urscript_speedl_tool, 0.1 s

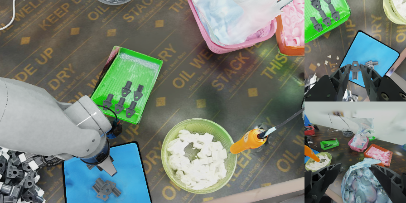R 470 526 210, -47 58 67, 81 -3 59, 79. L -133 746 142, 0 100 -1, 66 0 -76, 23. Camera 824, 0 93 37, 100 0 0

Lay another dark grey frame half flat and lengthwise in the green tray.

speedl(in_tool([0.000, 0.000, 0.000, 0.00, 0.00, 0.00]), a=5) # right
rq_move(0) # right
speedl(in_tool([0.054, -0.053, -0.026, -0.03, -0.04, 1.01]), a=5) # left
rq_move(236) # left
